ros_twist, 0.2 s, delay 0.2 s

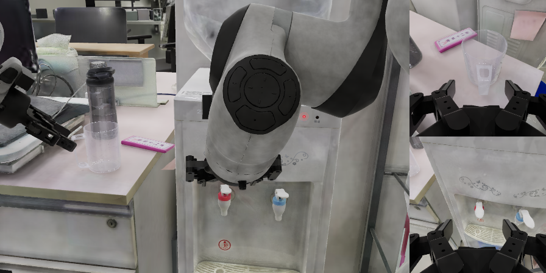R 276 -34 97, 75 16 -64, 21 -98 0, 72. L 446 333 78, 45 -62 -64, -82 -58 -2, 72. Camera -335 -98 399, 92 15 -35, 16 -99 0

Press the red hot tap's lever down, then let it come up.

right_twist: {linear: {x: 0.000, y: 0.000, z: 0.000}, angular: {x: 0.00, y: 0.00, z: 0.00}}
right_gripper: {position: 0.085}
left_twist: {linear: {x: -0.009, y: 0.014, z: 0.030}, angular: {x: 0.00, y: 0.00, z: 0.00}}
left_gripper: {position: 0.085}
